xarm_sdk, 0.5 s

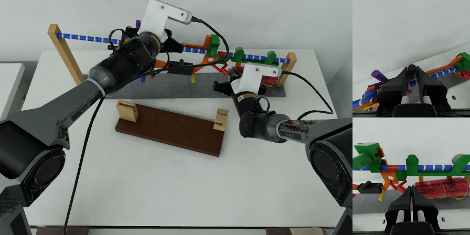R 483 -158 109, 94 8 -33, 2 -98 -18, 0. L 533 46 220, 85 -16 -50, -28 -95 -17, 18. Camera -4 -7 705, 50 2 -87, 1 -100 -1
right.set_servo_cartesian([482.9, -157.5, 109.4, -151.4, -67.7, -25.6])
right.set_gripper_position(0)
left.set_servo_cartesian([532.8, 45.6, 220.3, -161.6, -58.1, -32.1])
left.set_gripper_position(175)

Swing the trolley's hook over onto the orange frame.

right.set_servo_cartesian([486.3, -133.2, 113.1, -151.4, -67.0, -25.9])
left.set_gripper_position(0)
